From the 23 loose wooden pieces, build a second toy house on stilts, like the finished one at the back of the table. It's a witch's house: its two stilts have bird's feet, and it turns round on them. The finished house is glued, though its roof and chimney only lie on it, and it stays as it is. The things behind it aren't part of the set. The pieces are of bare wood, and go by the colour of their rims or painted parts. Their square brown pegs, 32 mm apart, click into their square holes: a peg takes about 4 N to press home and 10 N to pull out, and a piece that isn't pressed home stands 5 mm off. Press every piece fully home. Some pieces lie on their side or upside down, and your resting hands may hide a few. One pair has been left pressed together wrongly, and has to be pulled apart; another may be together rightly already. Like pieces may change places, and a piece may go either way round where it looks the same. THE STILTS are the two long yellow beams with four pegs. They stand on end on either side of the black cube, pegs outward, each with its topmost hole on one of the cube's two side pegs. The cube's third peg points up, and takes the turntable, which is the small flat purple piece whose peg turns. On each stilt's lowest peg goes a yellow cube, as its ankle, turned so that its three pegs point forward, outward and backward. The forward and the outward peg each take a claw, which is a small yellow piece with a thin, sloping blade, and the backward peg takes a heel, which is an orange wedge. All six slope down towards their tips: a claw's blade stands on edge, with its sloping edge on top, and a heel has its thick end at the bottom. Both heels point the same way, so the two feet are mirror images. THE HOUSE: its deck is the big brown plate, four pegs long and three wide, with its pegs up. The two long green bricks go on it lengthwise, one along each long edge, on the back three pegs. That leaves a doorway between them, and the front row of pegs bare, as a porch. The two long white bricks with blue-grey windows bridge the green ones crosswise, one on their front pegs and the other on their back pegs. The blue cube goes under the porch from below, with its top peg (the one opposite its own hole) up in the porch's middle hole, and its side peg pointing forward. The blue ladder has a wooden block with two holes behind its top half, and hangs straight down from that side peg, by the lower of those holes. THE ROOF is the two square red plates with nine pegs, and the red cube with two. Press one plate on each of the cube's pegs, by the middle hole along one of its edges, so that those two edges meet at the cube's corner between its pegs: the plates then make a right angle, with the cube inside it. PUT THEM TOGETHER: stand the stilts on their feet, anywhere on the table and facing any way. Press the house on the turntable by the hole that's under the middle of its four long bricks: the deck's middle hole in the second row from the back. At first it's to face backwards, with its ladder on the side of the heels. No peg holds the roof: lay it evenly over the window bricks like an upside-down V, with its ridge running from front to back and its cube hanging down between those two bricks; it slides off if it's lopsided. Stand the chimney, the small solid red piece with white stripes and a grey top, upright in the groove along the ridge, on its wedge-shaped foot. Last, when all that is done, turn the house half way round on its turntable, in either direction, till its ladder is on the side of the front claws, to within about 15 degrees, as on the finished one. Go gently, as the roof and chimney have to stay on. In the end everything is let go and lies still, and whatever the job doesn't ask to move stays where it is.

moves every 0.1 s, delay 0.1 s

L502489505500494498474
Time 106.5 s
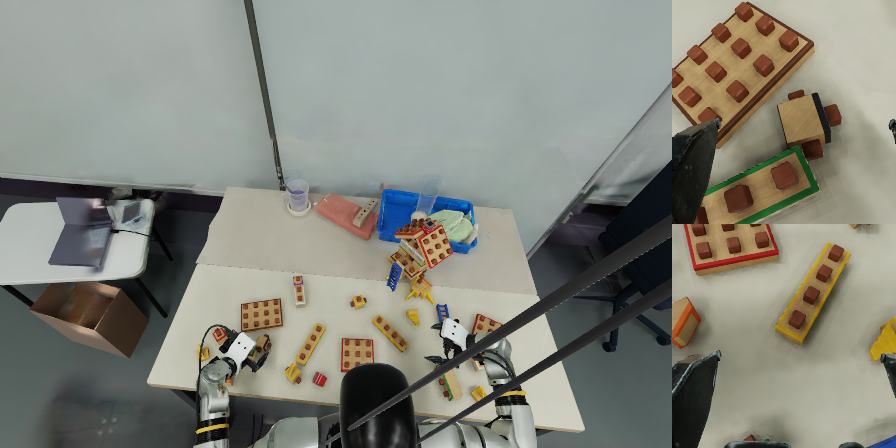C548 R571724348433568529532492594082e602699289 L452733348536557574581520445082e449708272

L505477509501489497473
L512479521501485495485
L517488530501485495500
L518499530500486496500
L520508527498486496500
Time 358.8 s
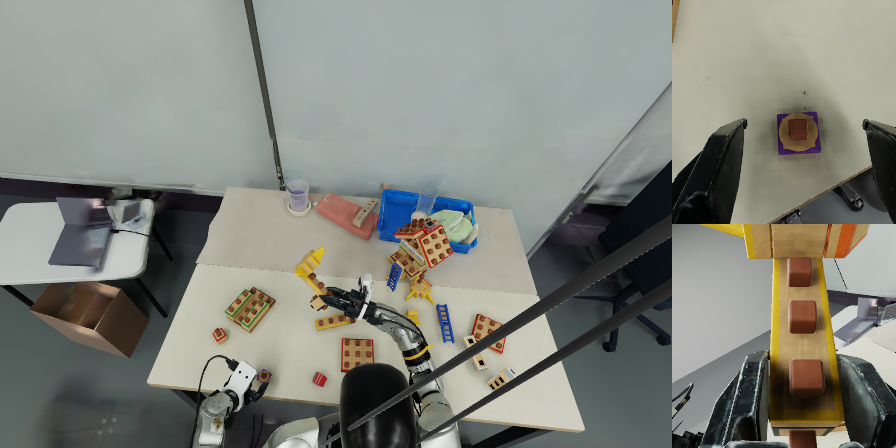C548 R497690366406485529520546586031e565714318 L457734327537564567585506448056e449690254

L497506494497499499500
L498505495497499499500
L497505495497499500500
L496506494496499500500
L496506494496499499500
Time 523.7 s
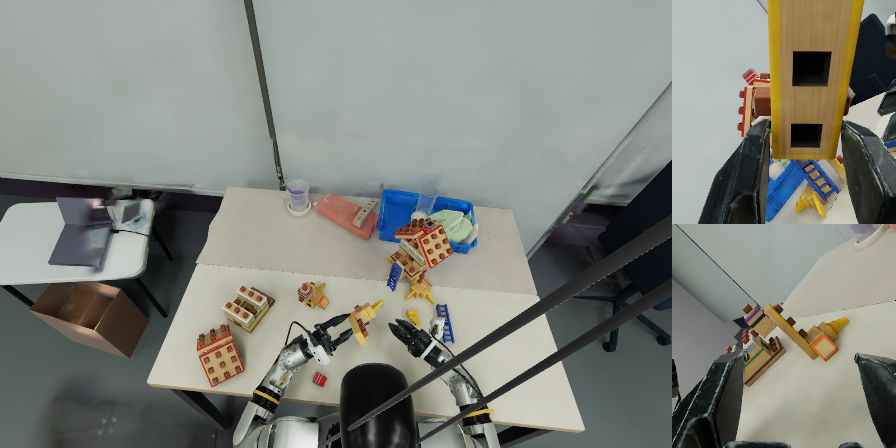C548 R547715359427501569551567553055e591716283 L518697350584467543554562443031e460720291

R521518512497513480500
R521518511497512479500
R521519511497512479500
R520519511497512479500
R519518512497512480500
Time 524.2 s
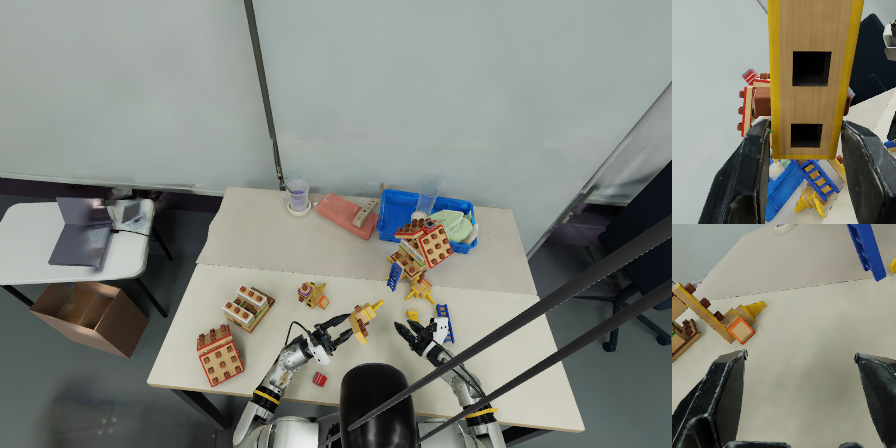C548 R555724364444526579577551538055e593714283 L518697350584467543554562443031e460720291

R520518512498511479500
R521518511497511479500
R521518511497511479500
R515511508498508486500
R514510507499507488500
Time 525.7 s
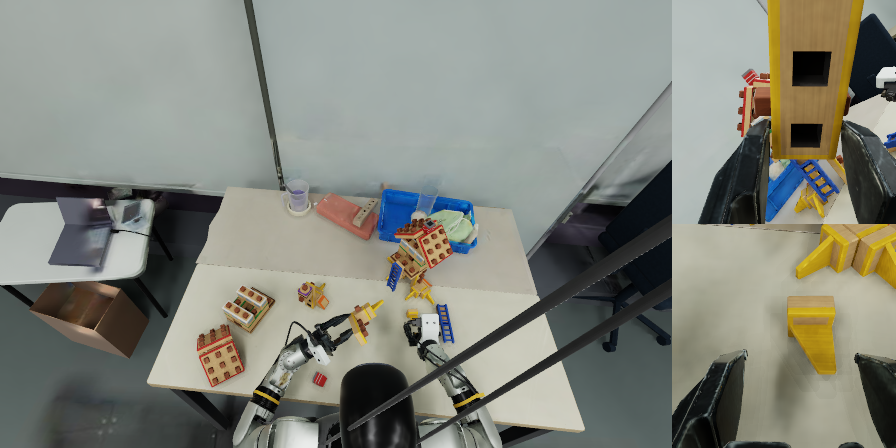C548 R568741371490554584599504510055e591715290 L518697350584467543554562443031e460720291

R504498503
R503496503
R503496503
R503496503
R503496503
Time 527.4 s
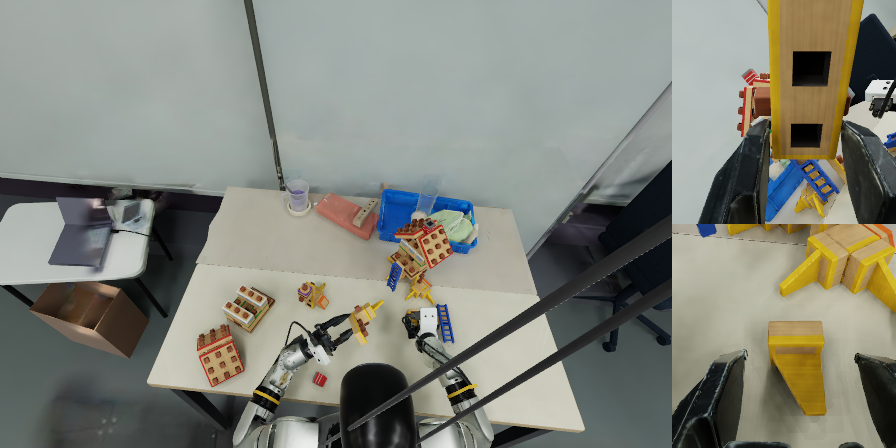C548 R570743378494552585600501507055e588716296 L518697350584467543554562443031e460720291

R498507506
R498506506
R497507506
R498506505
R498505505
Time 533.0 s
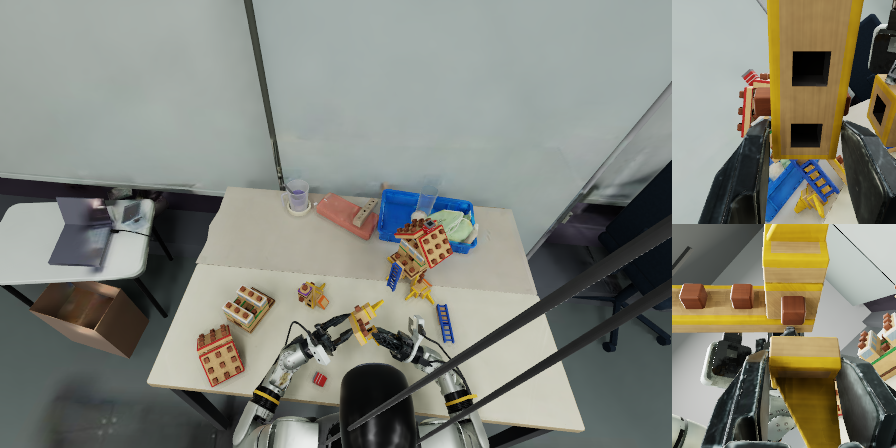C548 R529702346411464527494571571031e586719291 L518697350584467543554562443031e460720291

R500498499
R500498499
R500498499
hold
hold
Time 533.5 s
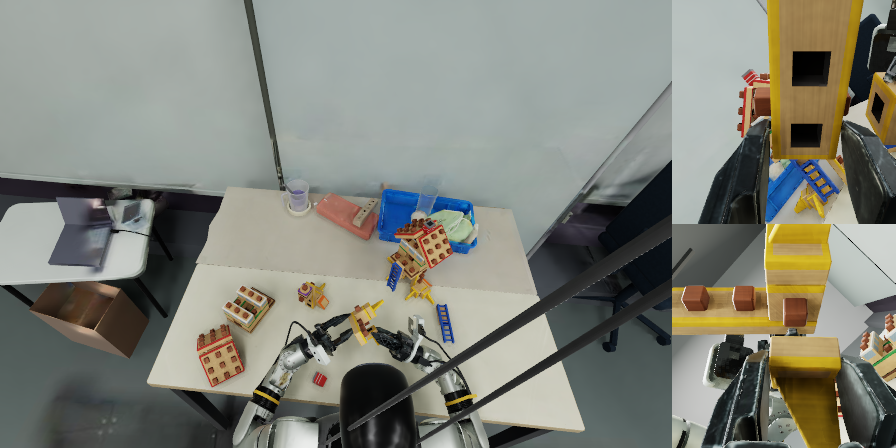C548 R529701346411464527493571570031e586719291 L518697350584467543554562443031e460720291

hold
hold
R498497502501499500490
R496493504501498500490
R496492506
R497495506500498500490
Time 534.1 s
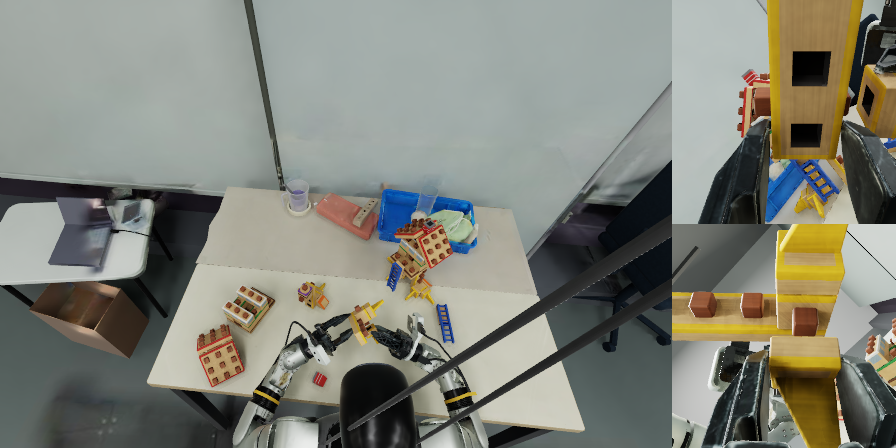C548 R528699346411462525491569571031e586719292 L518697350584467543554562443031e460720291

R498498504
R499500502
hold
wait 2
R501501501
L500500500501500499490
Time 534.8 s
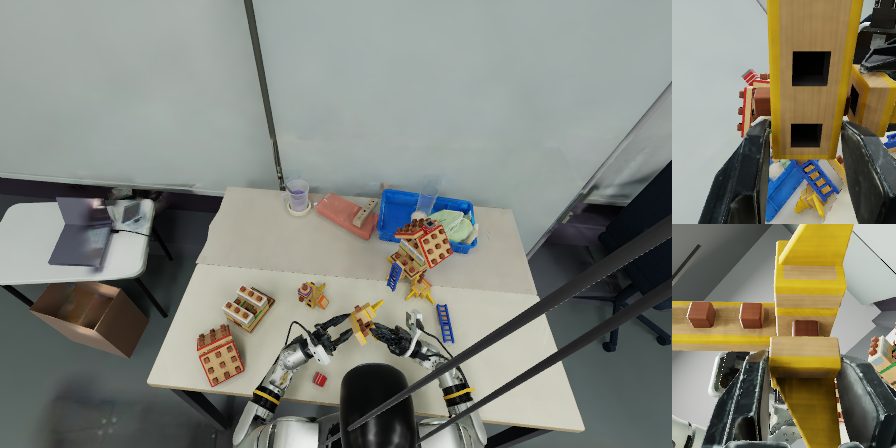C548 R528698347411462524490569571031e586719294 L518697350584467543554562443031e460720291

R500500502
hold
R499499502
R499499501
R498498502
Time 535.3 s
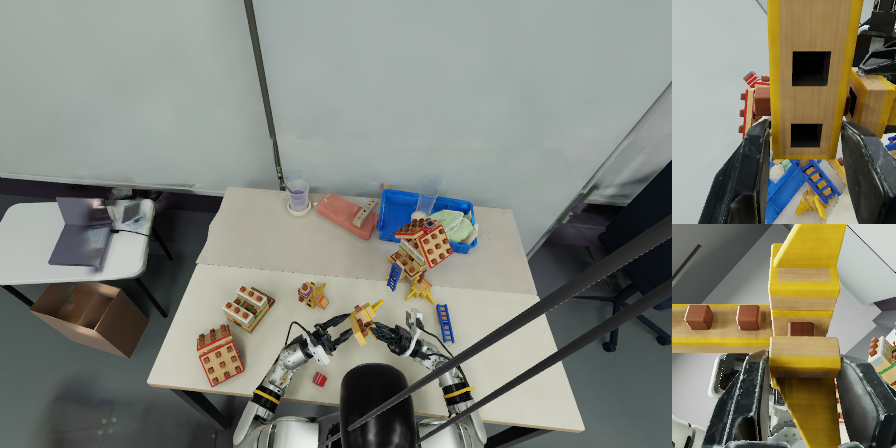C548 R528698348410462524490569571031e585719295 L518696350584466543554562443031e460720291

R498497502
R498497502
R498498502
R498497502 L501502499
R499497501 L502503498499501501490
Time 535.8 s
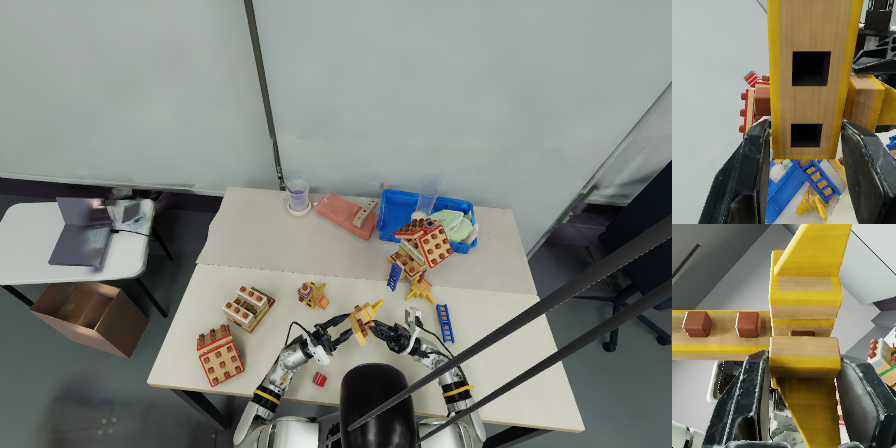C548 R527697349410463524490569571031e585718296 L518697350584466543554562444031e460720291

R499496501500499500490 L502504498
R499496500 L503505497499501502490
R498495501 L503505497
R498494502 L503505497499502502490
R498493502502499501490 L504506496498502503490
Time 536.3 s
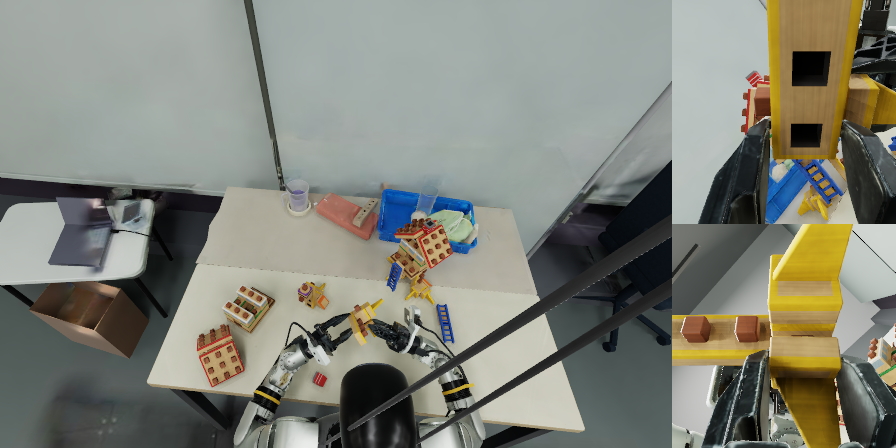C548 R527697349410463524490570571031e585718297 L518696350583465543555562444031e460720291

R498493502502498501490 L505507495498503503490
R499492501503499501490 L506508494498503504490
R499492501503499501490 L506510493498504504490
R499491500504499501490 L507511492498505505490
R499490501504499501490 L508512492498505505490
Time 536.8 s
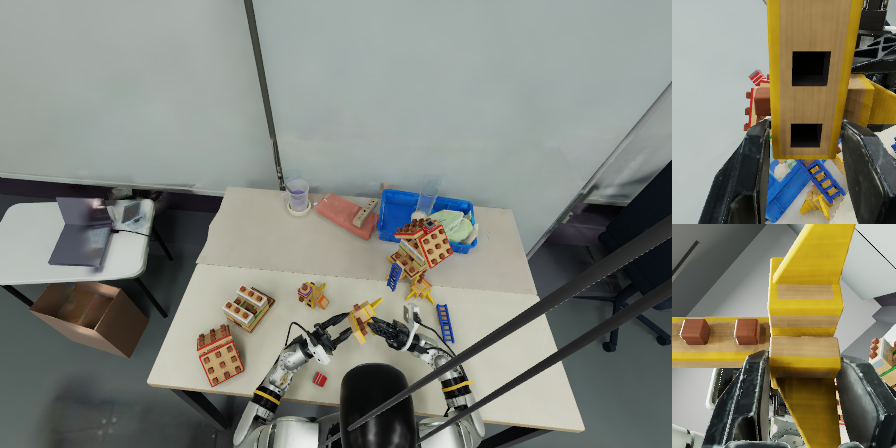C548 R526696350409464523490570571031e585718298 L518696350582465544556562445031e460720291

R499489501504499501490 L508514491497505506490
R499488501504499501490 L509515491497506506490
R499488501505499502490 L510516490497506506490
R499487501505499503490 L510517490496506507490
R500490500504500503490 L509514492497505506490
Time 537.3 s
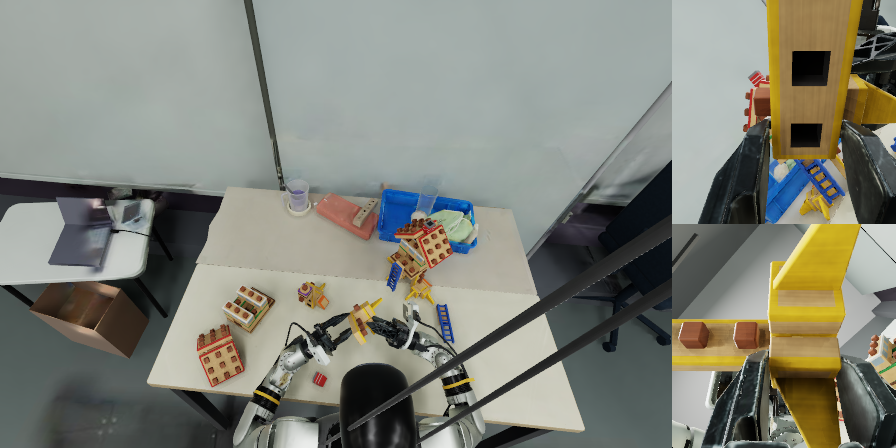C548 R526696350408466521490569571031e585717299 L518696350583465544556562445031e460720291

R500492499502501503490 L507511493498504505490
R501494499502501503490 L506509494498504504490
R501496498501502503490 L504506495499503503490
R501498498501502503490 L503504497499502502490
R501497498501501503490 L502503497
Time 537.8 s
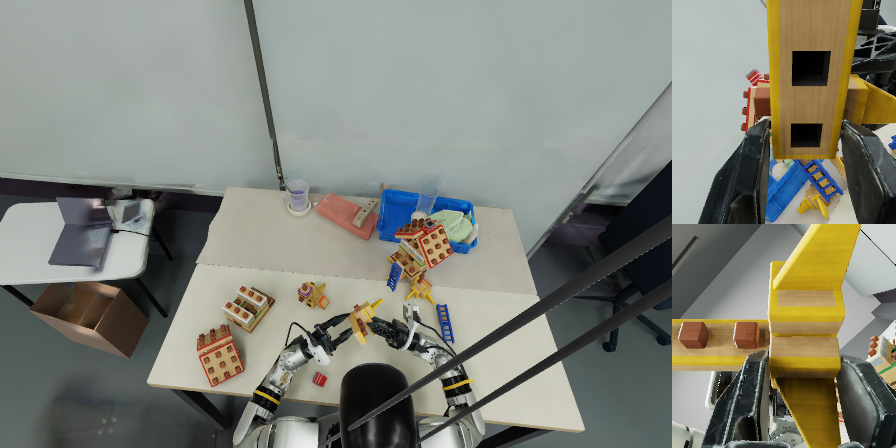C548 R526696350409465522490570571031e585717299 L518697350583466544555562444031e460720291

R500498499500501502490 L501501499500501501490
R500500499 L500498500500500500490
hold
hold
hold
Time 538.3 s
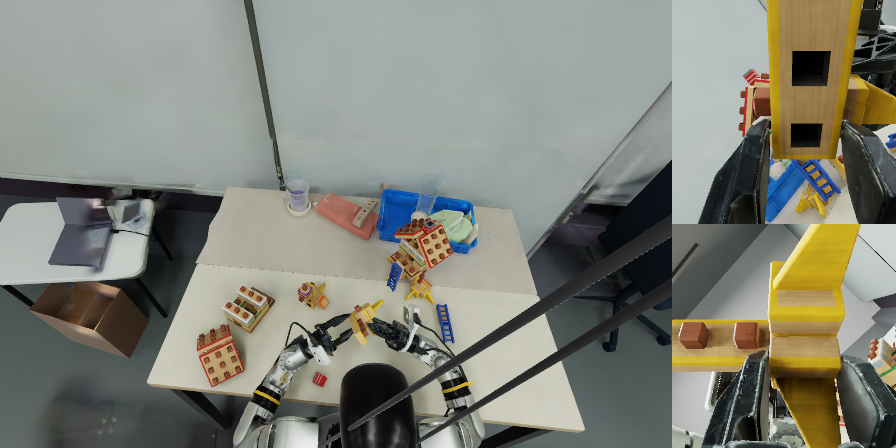C548 R526697350410464524490570571031e585718298 L518697350584466543554562444031e460720291

hold
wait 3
R500498500 L501502498500501500490
R500497501501499500490 L503505497499502501490
R500497501 L503505497
R499496501502500499490 L503506496499502502490
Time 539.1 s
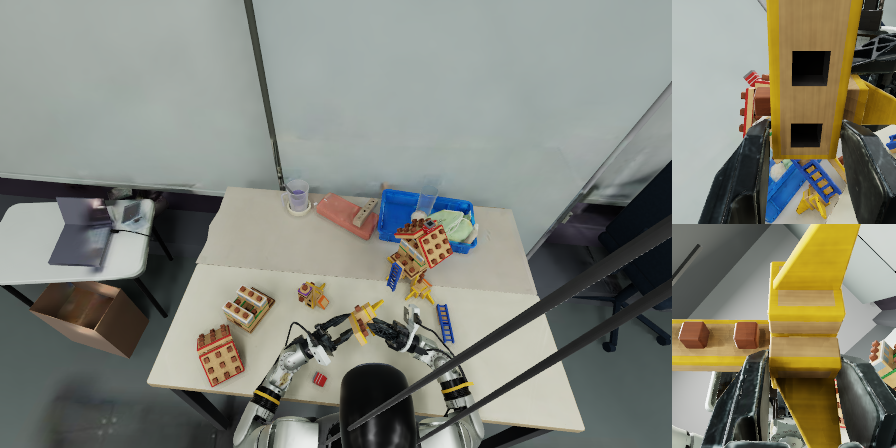C548 R526696350410463523490570571031e585718298 L518697350584466543554563444031e460720291

R499494502503501499490 L504508496498503503490
R499494502504500497490 L504508496498503503490
R500494502504499495490 L505508496498503503490
R500494501502501496490 L505508496499503503490
R500495501499504499490 L505509496498503503490
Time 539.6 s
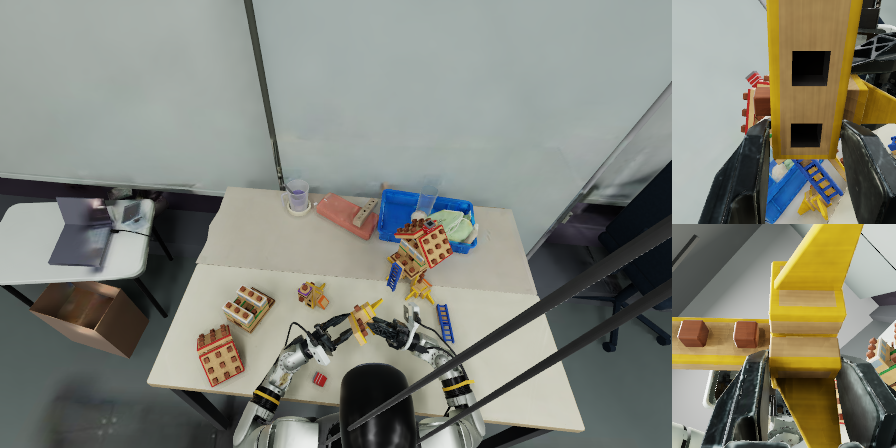C548 R526696350409466522492568573031e585717298 L518696350583466543555562444031e460720291

R499495501498501506490 L505509495498503503490
R500495501498498511490 L505509495498503504490
R500495502501495509490 L506510495498503504490
R500494501505494504490 L506510495498503504490
R500493501505496498490 L506510494498503504490
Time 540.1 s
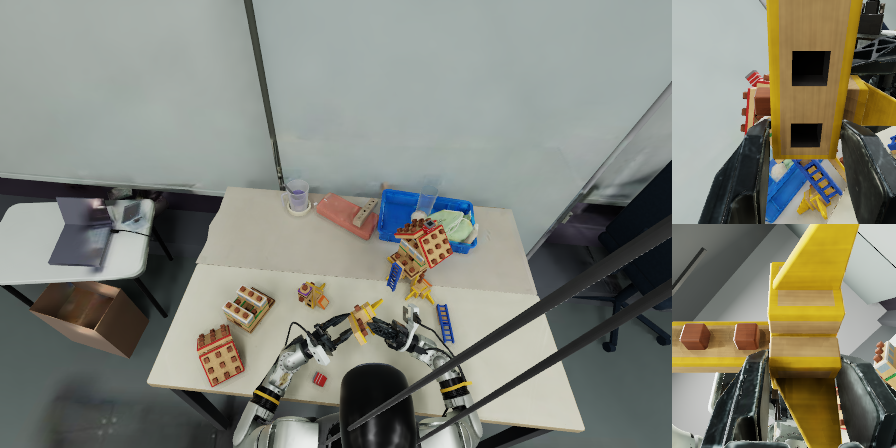C548 R526696350411461522487570571031e584718298 L518696350583466544555562444031e460720291

R500492500503498494490 L507511493498504504490
R500491500501501496490 L507512493498504504490
R499490500500503501490 L508512493498505505490
R500490501502502503490 L508514493497505505490
R500491501504500504490 L509515492497505506490
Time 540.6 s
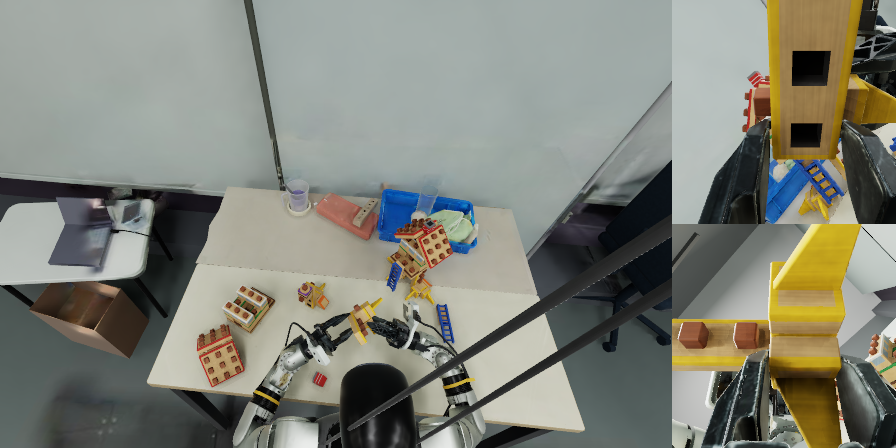C548 R526696350409466521490570571031e585717299 L518696350583465544556562444031e460720290

R500493500503500503490 L507512494498504505490
R500496500502501503490 L505510495498503504490
R500498500 L504508497499503503490
R500499500500501502490 L502505498499502502490
L502505498
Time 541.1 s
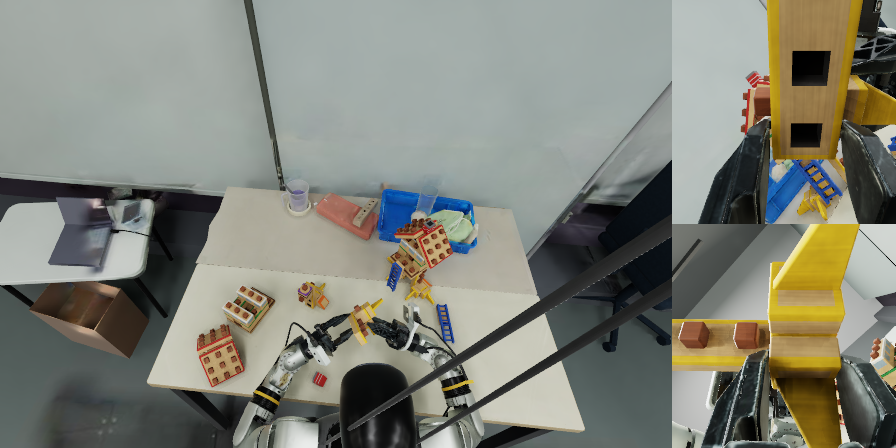C548 R526696350410464522489569571031e585718298 L518696350583465543555562444031e460720290

R500500500500501501490 L501503499499501501490
R500501500499501501490 L500501500500500501490
R500502500 L500500500
hold
hold
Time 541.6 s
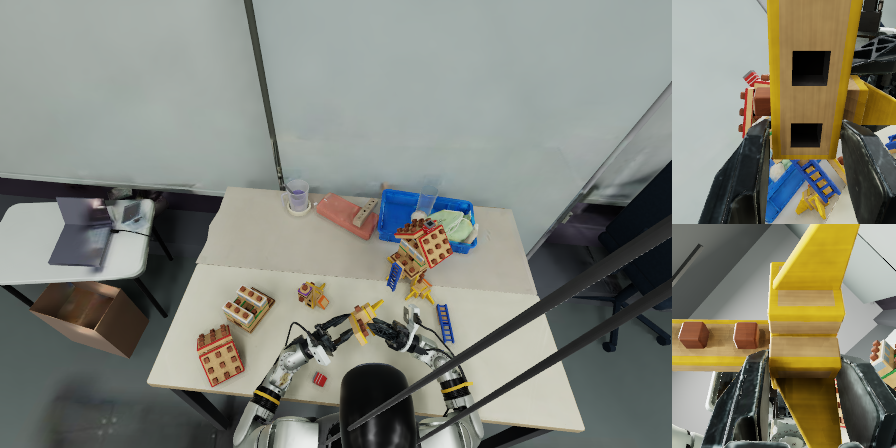C548 R526696350410462523489570571031e585718298 L518697350584466543554562444031e460720291

hold
hold
R500501500499501500490 L500500500
R500501500 L499500501500500500490
R500502499498501500490 L498498502501499499490
R500503499 L497496503
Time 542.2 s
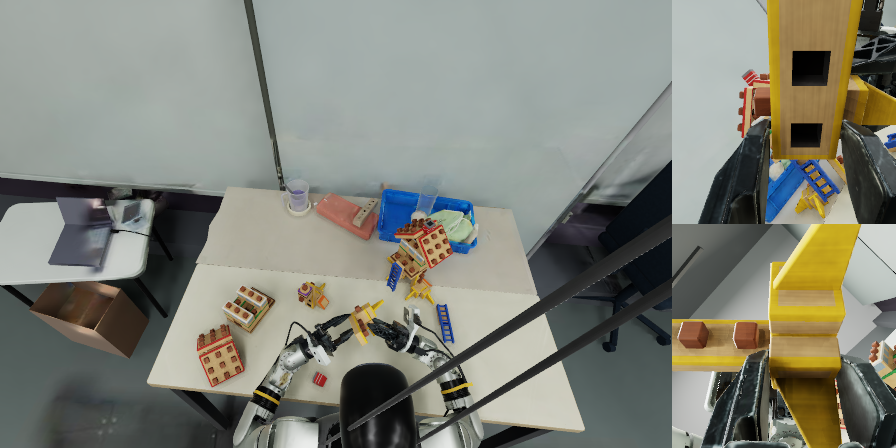C548 R526697350411462524490570571031e584719297 L518697350584467543554563443031e460720291

R500503499 L497496502
R500502500 L497495502501498498490
R500502500 L497496502501498498490
R500502500 L498496502501498498490
R500502500 L498496502501498498490
R500502500 L498496502
R500502500 L497496502
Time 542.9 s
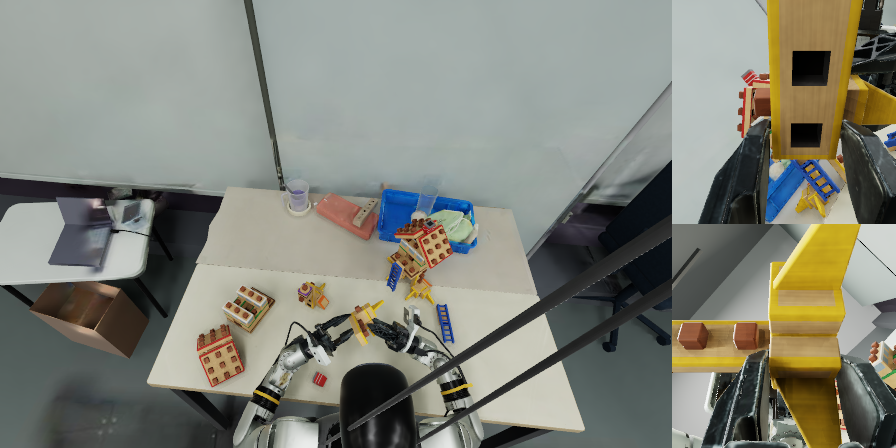C548 R526697350411462525490570571031e584719297 L518697350584467543553563444031e460720291

R500502500 L498496502
L498497502
R500500500500500500520 L499499501500500499490
R500498500500500500520 L501501499
R511503497501501500516 L501502499
R522505495 L505508497498503503490
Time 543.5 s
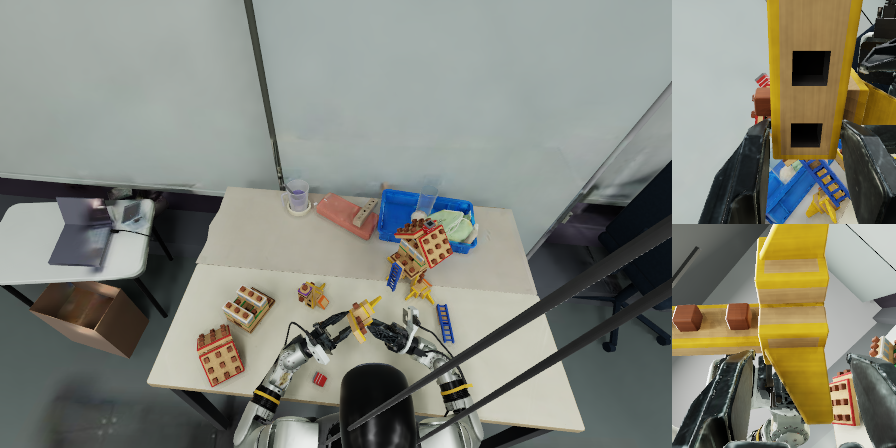C548 R526698349410463524490572569048e585718296 L517695351582463545557562446031e460720291

R524508494507500495507 L504509497498503504490
R519508496512499488507 L504509497498503504490
R514510496515498483500 L504509497498503504490
R512509495516498482500 L504509497498503504490
R512510496516497482500 L503507498498502503490
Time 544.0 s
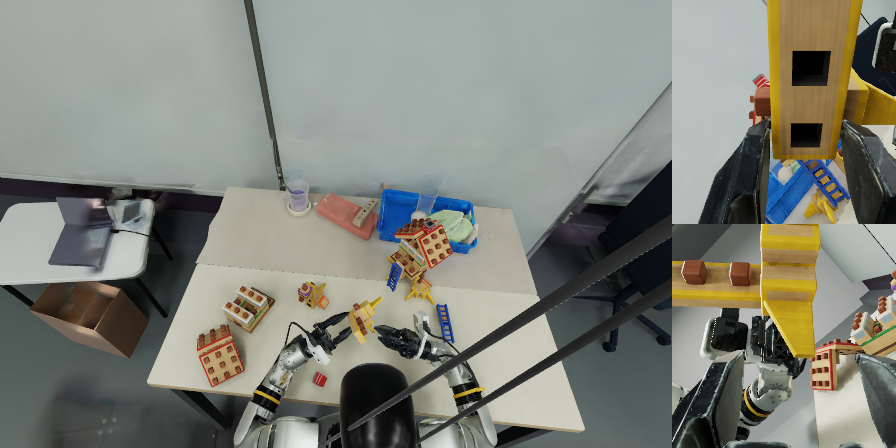C548 R533704345405475518497566575055e590715294 L518695350583464544556563446031e460720291

R511510495516496483500 L502505499
R511510495516495483500 L501503500
R510512495516495482500
R510512495516494482500
R510512495516494482500
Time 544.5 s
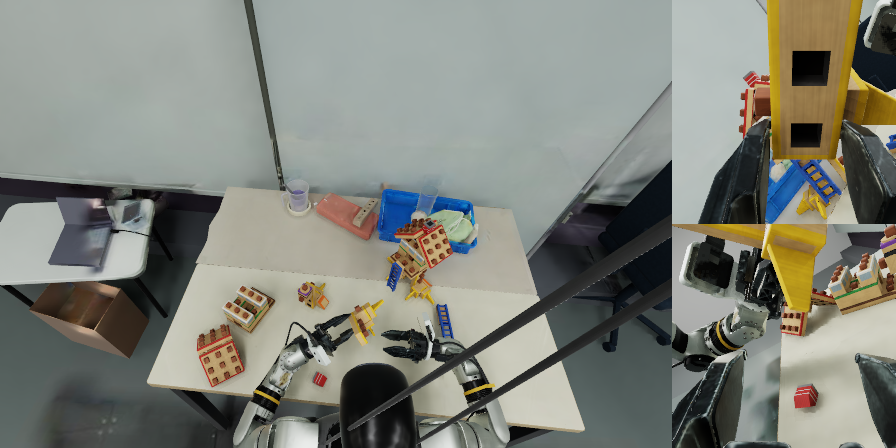C548 R538710342400498508506550587056e595709294 L518697350584466543554563444031e460720291

R510512495515493482500
R511512495515493481500
R510511494515492481500
R510512494515491481500
R509512494514490482500
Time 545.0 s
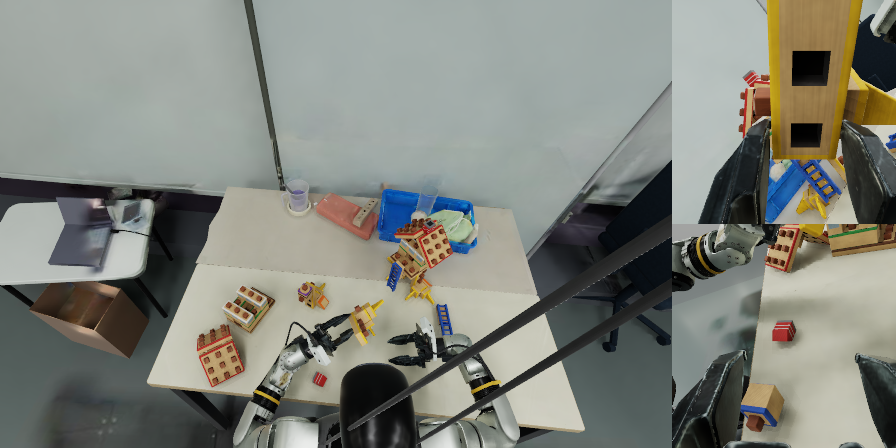C548 R542718338403525499507532594056e598704295 L518697350584466543554563444031e460720291

R510512495514490481500
R510512495514490481500e508480502
R510512495513490481500e508478502
R510512494512490481500
R509512494511490482500
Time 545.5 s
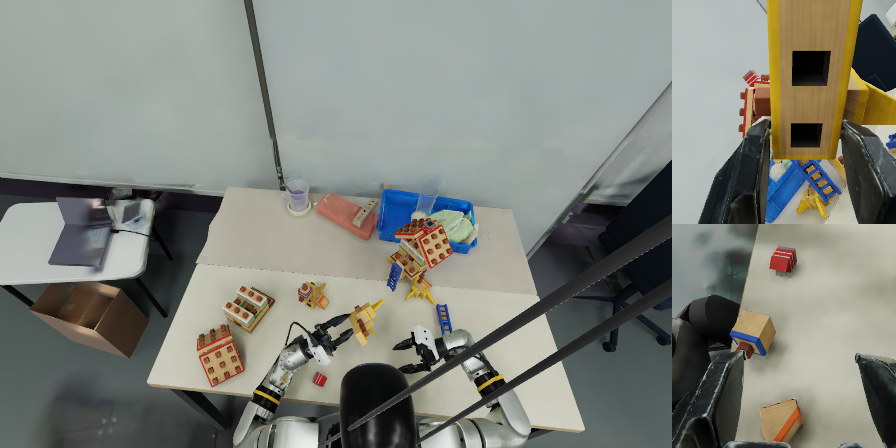C548 R547725335415552491499516599056e601697295 L518697350584466543554563444031e460720291

R510512495511489481500
R510512496511489481500
R508507499508492487500
R507506499507494488500
R507505500506494489500e502487504
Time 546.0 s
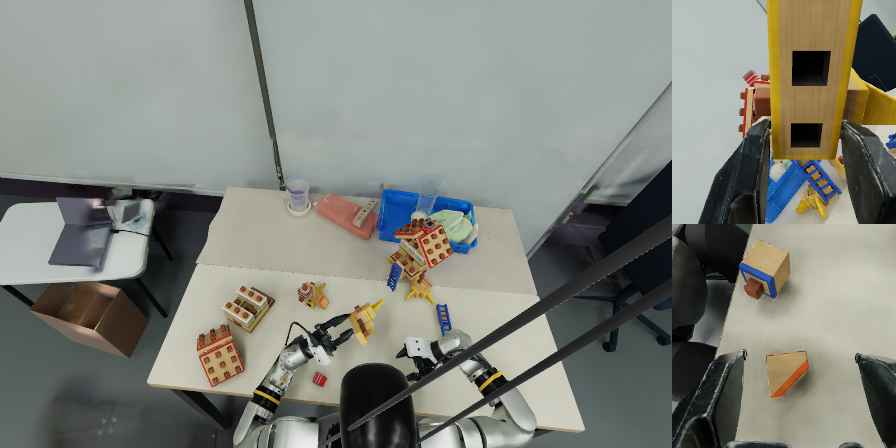C548 R550731331432572486488507599056e602693296 L518697350584466543554563444031e460720291

R507506500506494488500e502486504
R506504500505495491500
R504504499504495492500
R506504500505496491500
R507504501505495491500
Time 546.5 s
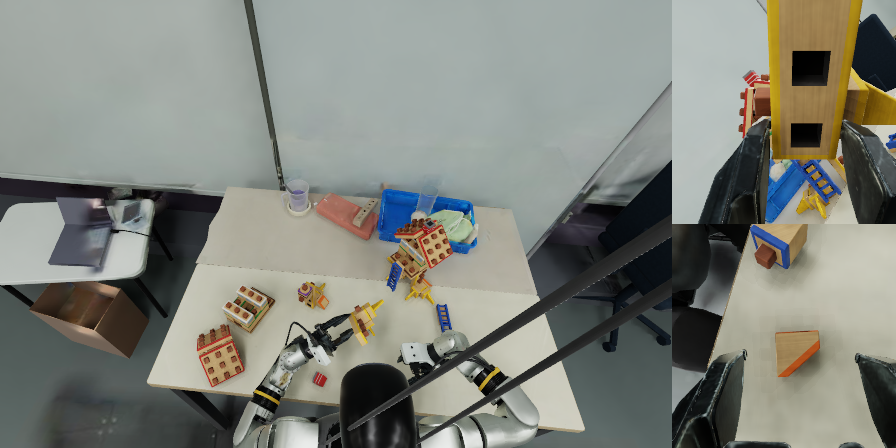C548 R552734329444581485482506598056e602689297 L518697350584466543554563444031e460720291

R507504501505496491500
R505501503504497494500
R503499504503498497500
R502497505503499499500
R502497505
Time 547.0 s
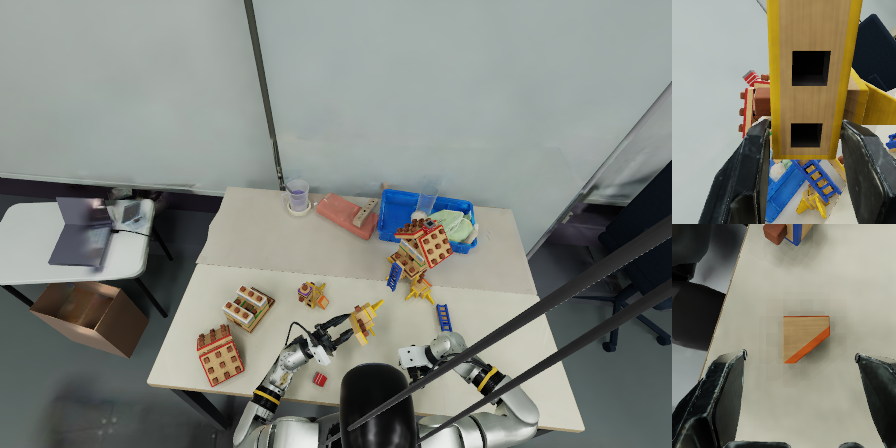C548 R554736328451586485478505597056e602689298 L518697350584467543554563444031e460720291

R502497505
R502497505
R502497505
R501497504
R500498502
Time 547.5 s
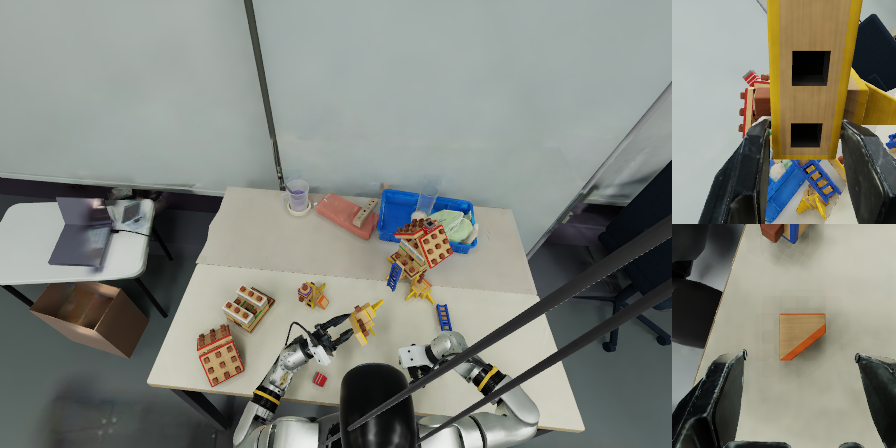C548 R554735329452586486477503597056e602689298 L518697350584467543554563444031e460720291

hold
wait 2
R496508499
R492516498
R490521497
R491520495
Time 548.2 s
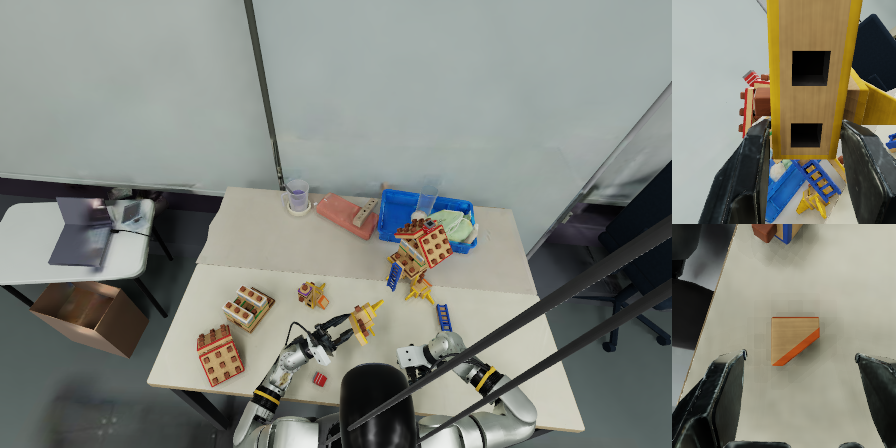C548 R552737330451586487477502597056e601690299 L518697350584467543554563444031e460720291

R493518495
R496513496
R496511496
R497510496
R496510496
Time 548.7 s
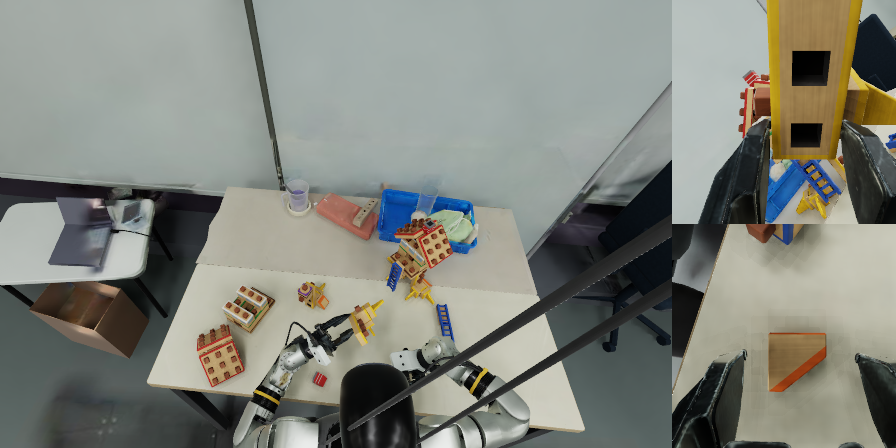C548 R550743329452587487477501597056e600694299 L518697350584467543554563444031e460720291

R497509496
R496510496
R496510496
R497508496
R498506496
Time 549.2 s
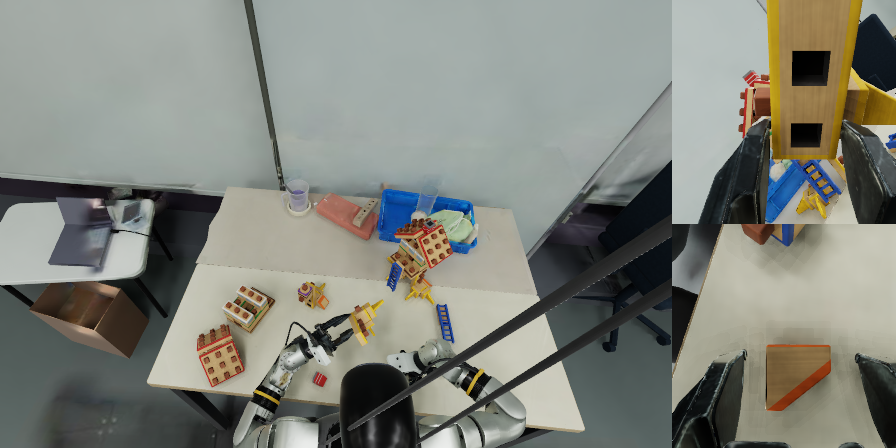C548 R548746329452587487477501597056e599696300 L518697350584467543554563444031e460720291

R499504496
R499504496498500500460
R499503497498500500460
R499503497498500500460
R499502497499500500470
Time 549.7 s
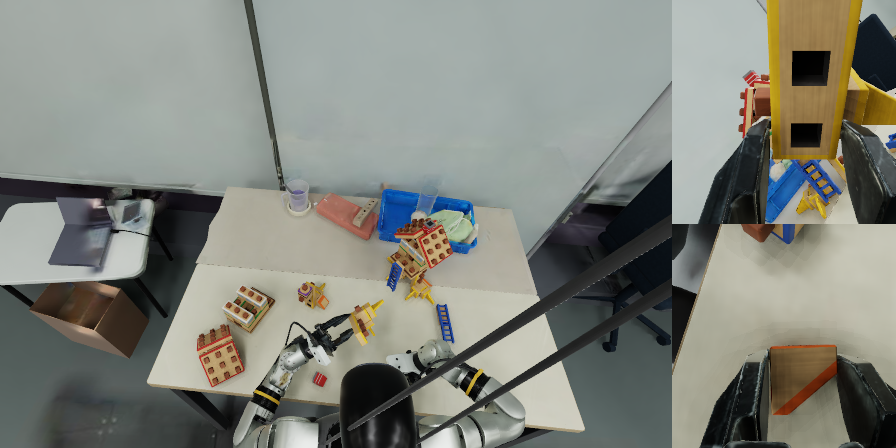C548 R548746329452587487477502597031e599697300 L518697350584467543554563444031e460720290

R499502497499500500470
R499502497499500500470
R499502497
R499502497
R499502497
R499502497
R499502497
R499502497
R499502497
R499502497
R499502497 L500501498492500500490
R499502497 L500502497484499500490
R499502497 L500500495479500498490
R499502497 L501498495479500497490
